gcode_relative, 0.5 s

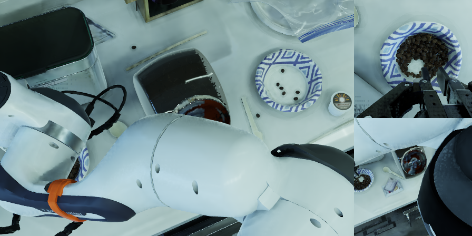R 379 526 101, -1 -1 -100, -89 46 0, 18. Camera 105 267 1118, 33 0 -94, -1 -100 0

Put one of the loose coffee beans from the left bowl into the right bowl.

G91 G1 X0.2 Y1.0 Z-16.3 A0.3 B-0.1 C0.8 S18.7
